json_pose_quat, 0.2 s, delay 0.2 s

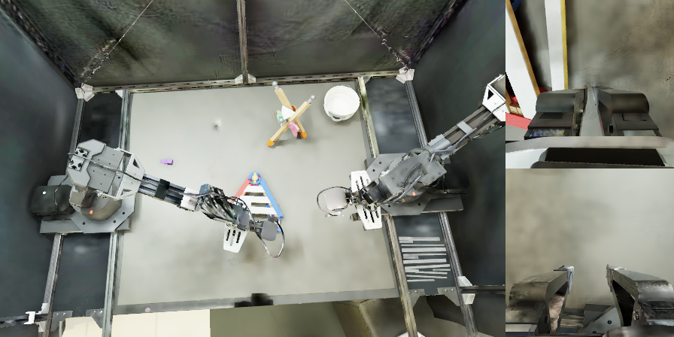R -94 -275 126, -2 17 -99, 100 9 0, 33. L -112 50 20, 0 0 -100, -96 27 0, 4. Camera -283 1 1022, 34 -1 -94, -5 -100 -1
{"right": {"position": [-0.094, -0.275, 0.126], "rotation": [0.064, -0.672, -0.735, -0.057], "gripper": 0.033}, "left": {"position": [-0.112, 0.050, 0.020], "rotation": [0.000, 0.604, -0.797, 0.000], "gripper": 0.004}}

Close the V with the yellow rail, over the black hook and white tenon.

{"right": {"rotation": [0.065, -0.672, -0.735, -0.057], "gripper": 0.034}, "left": {"position": [-0.125, -0.012, 0.021], "rotation": [-0.002, 0.602, -0.798, -0.001], "gripper": 0.002}}
